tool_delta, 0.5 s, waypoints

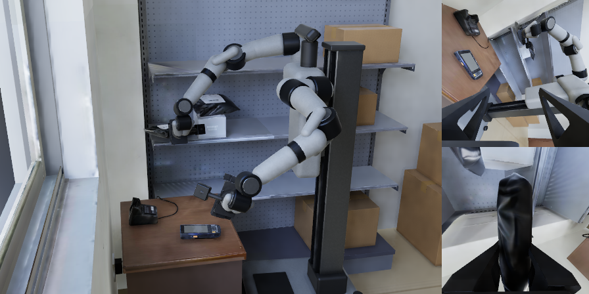R -194 642 1939, -29 34 89, 10 94 -32, 33. L 11 665 1414, -17 14 98, 34 -92 19, 89. Camera 935, 0 34 94, 100 0 0

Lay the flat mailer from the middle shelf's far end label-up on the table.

R492561347490472487467 L500500499500501499501
